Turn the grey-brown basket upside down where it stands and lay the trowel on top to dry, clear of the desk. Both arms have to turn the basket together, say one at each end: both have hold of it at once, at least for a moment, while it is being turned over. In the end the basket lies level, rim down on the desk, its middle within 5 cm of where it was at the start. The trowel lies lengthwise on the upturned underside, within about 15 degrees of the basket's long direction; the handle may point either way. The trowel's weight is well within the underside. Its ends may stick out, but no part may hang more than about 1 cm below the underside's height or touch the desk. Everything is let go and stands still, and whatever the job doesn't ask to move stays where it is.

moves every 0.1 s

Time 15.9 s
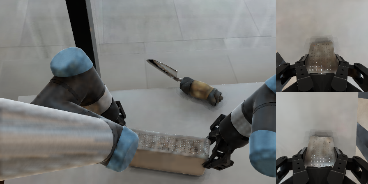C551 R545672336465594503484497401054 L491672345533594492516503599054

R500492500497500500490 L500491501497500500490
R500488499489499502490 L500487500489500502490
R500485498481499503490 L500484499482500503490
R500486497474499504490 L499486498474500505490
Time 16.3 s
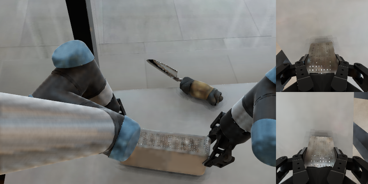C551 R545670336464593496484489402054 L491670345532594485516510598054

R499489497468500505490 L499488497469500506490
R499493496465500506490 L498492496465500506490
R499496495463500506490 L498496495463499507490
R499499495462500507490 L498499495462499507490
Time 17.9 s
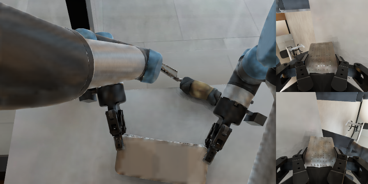C551 R544673333453554430491418443054 L491672342521554419509582557054

R501502500 L500502499
L500502500
hold
hold
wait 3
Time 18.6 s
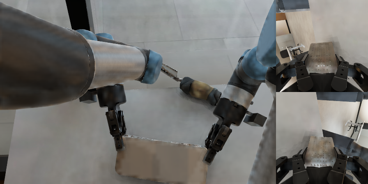C551 R545673333453553430491418444054 L491673342521554418509582556054

R500500501500500500531 L500500500500500500531
R500500500500500500531 L500500500500500500531
R500502502501500500531 L500502501500500500531
R500505503501500499531 L500505503501500500531
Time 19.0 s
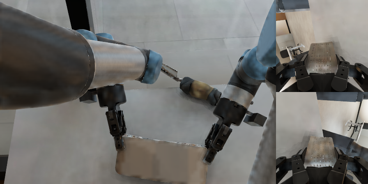C551 R545673333453553430491418443065 L491673342521554418509582557064

R501508508502500499528 L501509508502500500529
R502512512503500499512 L502512512503500500514
R503511518503500499500 L503511517504500500500
R503510521504500499500 L503510521504500499500
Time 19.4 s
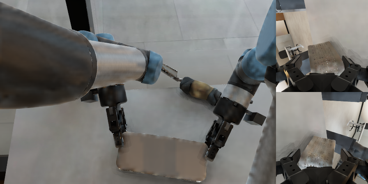C551 R545675335453555431491419442085 L491675344521556420510581558085

R503506524504500499500 L504506524504499499500
R503503525504500499500 L504502526504499499500
R502494523504500499500 L503496523504499500500
R502487520503500499500 L502490520503500500500
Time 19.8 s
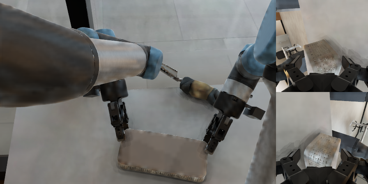C551 R546676341454558433490421439085 L492676350522558422510578561085

R501472525508502494500 L498479514509499502500
R501459530512504489500 L495470509514499504500
R501454549519507482500 L491462505521498507500
R502453565524509476500 L488457503526497508500
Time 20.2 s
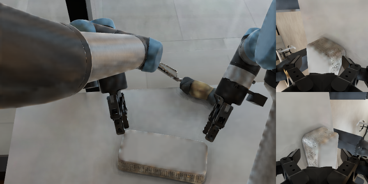C551 R547669349457567440482428433085 L491670353520566428508572569085

R503461581527510473500 L485458502529496509500
R504469591529511472500 L483460501530496509500
R504480598530511472500 L481464501530496510500
R504488602530511472500 L479467501530496510500
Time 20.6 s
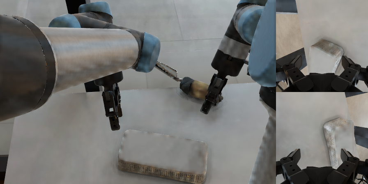C551 R548662369470587461462452421085 L487661354516583447500554584085

R504499602531512471500 L475469500525497508500
R504508602533513469500 L472470500520497506500
R503518586529511473500 L467472499513498504500
R502525570524509477500 L464474498508499502500
